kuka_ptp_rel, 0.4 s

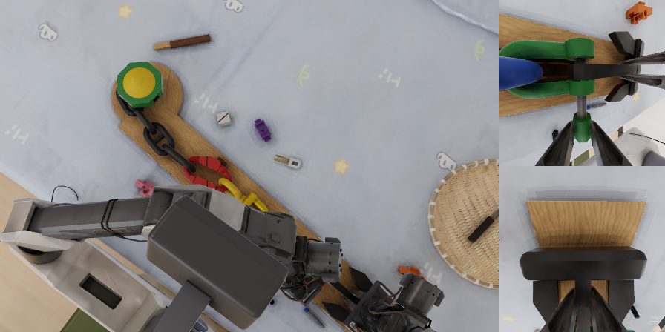R joints 4 99 -32 -1 24 99, 239 -241 44, 4 44 -90, -100 8 0, 14. L joints -64 142 -115 39 -6 -55, 182 -147 62, -23 -40 -89, -6 -90 43, 20. Camera 167 -38 1190, 15 11 -98, 58 -82 0

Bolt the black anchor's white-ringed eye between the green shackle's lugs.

R: GRIP(0.0)
L: PTP_REL {A1 0.94, A2 1.20, A3 -3.39, A4 2.17, A5 -0.35, A6 0.79}
L: GRIP(0.0)
